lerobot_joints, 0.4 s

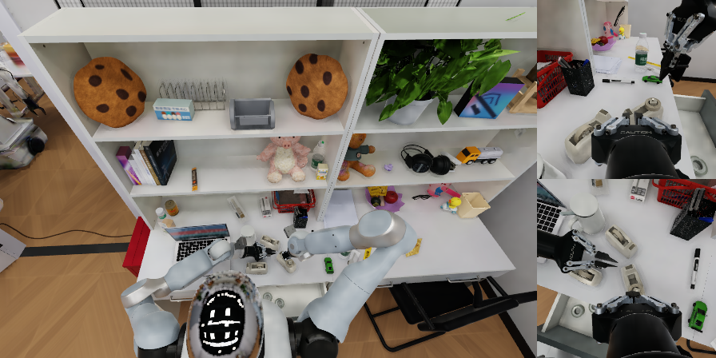R joints -111 -54 48 126 142 -17 25, 384 -199 144, 24 7 -97, 35 -94 1, 0. L joints 30 -57 35 -95 -34 22 28, 435 -136 88, 16 -85 -51, -98 -20 1, 11. Camera -108 -64 1288, 65 -4 -75, -4 -100 2
{"right_j1.pos": -110.7, "right_j2.pos": -53.8, "right_j3.pos": 47.9, "right_j4.pos": 125.8, "right_j5.pos": 142.0, "right_j6.pos": -16.8, "right_j7.pos": 25.5, "right_grip.pos": 0, "left_j1.pos": 29.7, "left_j2.pos": -56.8, "left_j3.pos": 34.5, "left_j4.pos": -94.6, "left_j5.pos": -33.8, "left_j6.pos": 21.9, "left_j7.pos": 27.5, "left_grip.pos": 10}

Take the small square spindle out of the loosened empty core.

{"right_j1.pos": -112.6, "right_j2.pos": -58.6, "right_j3.pos": 49.0, "right_j4.pos": 120.0, "right_j5.pos": 131.2, "right_j6.pos": -28.3, "right_j7.pos": 15.9, "right_grip.pos": 24, "left_j1.pos": 29.7, "left_j2.pos": -56.9, "left_j3.pos": 34.5, "left_j4.pos": -94.6, "left_j5.pos": -33.8, "left_j6.pos": 21.9, "left_j7.pos": 27.5, "left_grip.pos": 11}
